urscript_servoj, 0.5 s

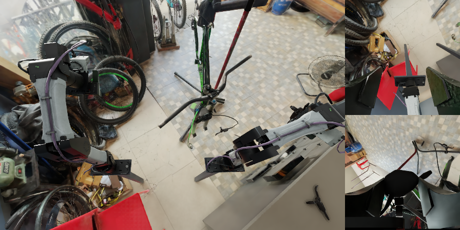R joints -71 77 83 -60 -7 75, 160 -602 1289, 31 -52 -80, -49 63 -60, 62. L joints 11 86 109 -87 6 11, 277 350 1324, 46 -2 -89, -3 -100 1, 87. Camera -138 -6 1908, 45 -3 -89, -3 -100 1
servoj([-1.2397, 1.3354, 1.4451, -1.0432, -0.1240, 1.3140]) # right
rq_move(73) # right
servoj([0.1866, 1.4996, 1.9031, -1.5137, 0.1071, 0.1901]) # left
rq_move(0) # left

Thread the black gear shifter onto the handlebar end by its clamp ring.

servoj([-1.0363, 1.2441, 1.4849, -1.0286, -0.0171, 1.1793]) # right
rq_move(191) # right
